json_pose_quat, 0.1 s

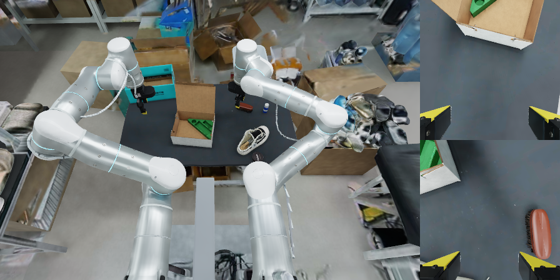R 831 -184 189, 0 0 -100, 90 -44 0, 62. L 739 392 270, 0 0 -100, -99 -12 0, 85. Camera -117 -18 1266, 53 2 -85, 0 -100 -2
{"right": {"position": [0.831, -0.184, 0.189], "rotation": [0.000, 0.850, 0.527, 0.001], "gripper": 0.062}, "left": {"position": [0.739, 0.392, 0.270], "rotation": [0.002, -0.749, 0.663, 0.001], "gripper": 0.085}}

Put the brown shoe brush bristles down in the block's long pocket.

{"right": {"position": [0.844, -0.197, 0.186], "rotation": [0.000, 0.849, 0.529, 0.001]}, "left": {"rotation": [0.001, -0.749, 0.662, 0.001]}}
